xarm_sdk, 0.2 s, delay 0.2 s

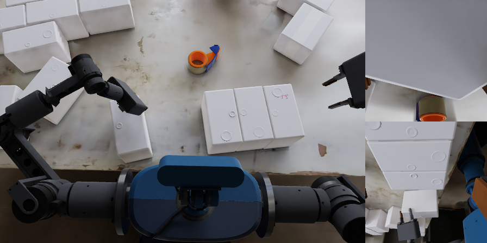R 316 -406 367, -4 48 -88, -100 -8 0, 68. L 375 199 147, 25 -27 -93, 74 67 0, 68. Camera -36 35 1100, 33 0 -94, 2 -100 1
right.set_servo_cartesian([315.6, -406.5, 367.4, -180.0, 28.6, -85.2])
right.set_gripper_position(847)
left.set_servo_cartesian([375.0, 198.7, 146.8, 179.8, 21.6, 132.0])
left.set_gripper_position(850)

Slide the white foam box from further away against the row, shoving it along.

right.set_servo_cartesian([315.5, -406.6, 367.2, -179.9, 28.6, -85.1])
right.set_gripper_position(848)
left.set_servo_cartesian([361.9, 192.8, 152.1, 179.4, 21.3, 130.3])
